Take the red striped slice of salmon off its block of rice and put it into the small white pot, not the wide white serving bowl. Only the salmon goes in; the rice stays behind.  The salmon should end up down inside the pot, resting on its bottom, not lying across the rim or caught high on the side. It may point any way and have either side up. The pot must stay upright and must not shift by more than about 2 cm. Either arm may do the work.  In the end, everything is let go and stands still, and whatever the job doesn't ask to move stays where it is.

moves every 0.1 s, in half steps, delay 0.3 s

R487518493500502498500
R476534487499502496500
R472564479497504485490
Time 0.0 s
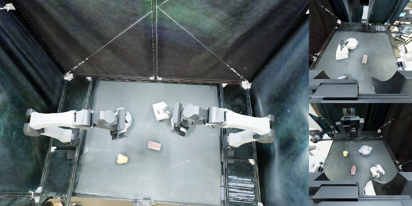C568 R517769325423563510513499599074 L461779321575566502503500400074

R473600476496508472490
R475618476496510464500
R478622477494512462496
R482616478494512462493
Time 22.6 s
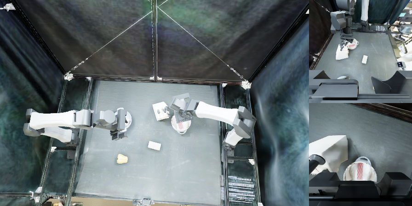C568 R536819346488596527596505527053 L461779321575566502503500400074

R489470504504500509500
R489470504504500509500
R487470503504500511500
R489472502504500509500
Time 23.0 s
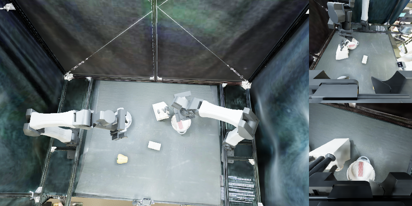C568 R535813346485595528596507527055 L461779321575566502503500400074

R494480501503500507500
R496490499
hold
hold
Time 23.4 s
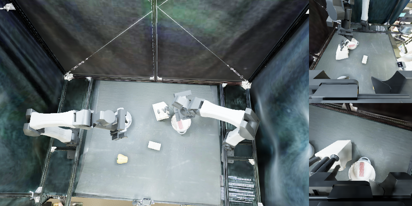C568 R534810347482594529596510527055 L461779321575566502503500400074

hold
hold
hold
hold
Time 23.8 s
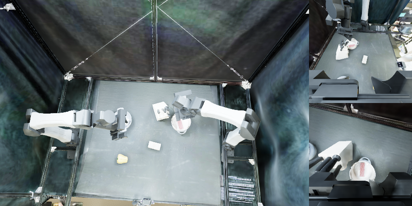C568 R534809347481594530596511527055 L461779321575566502503500400074

hold
hold
hold
hold
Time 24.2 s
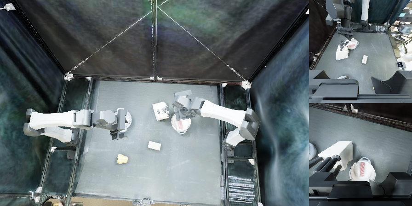C568 R534810347481594530596511527055 L461779321575566502503500400074

hold
hold
hold
hold
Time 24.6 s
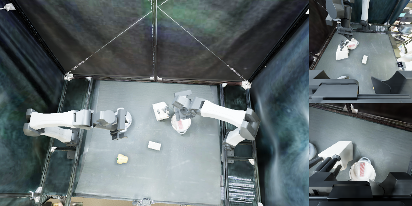C568 R534810347481594530596511527055 L461779321575566502503500400074

done
